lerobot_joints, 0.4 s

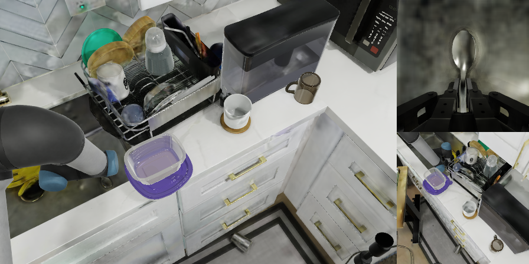R joints -167 -32 102 -161 -106 148, 574 200 25, 9 -26 -96, -70 68 -24, 7. Camera 25 -220 1144, 56 5 -83, 8 -100 0
{"j1.pos": -167.2, "j2.pos": -32.1, "j3.pos": 101.6, "j4.pos": -161.2, "j5.pos": -105.7, "j6.pos": 147.6, "grip.pos": 8}

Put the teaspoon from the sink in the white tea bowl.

{"j1.pos": -167.1, "j2.pos": -35.6, "j3.pos": 102.9, "j4.pos": -158.9, "j5.pos": -105.7, "j6.pos": 147.7, "grip.pos": 0}
